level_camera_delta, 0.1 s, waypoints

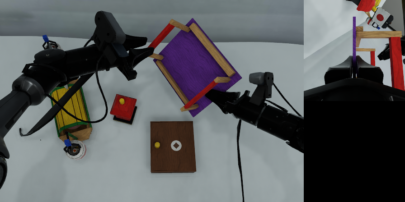R 151 603 251, -76 34 55, -57 -75 -34, 5. L -15 541 347, 85 31 43, -48 8 87, 27. Camera 791, 0 93 36, 100 0 0

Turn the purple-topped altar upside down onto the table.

R501503493499498499495 L500500500500499501501
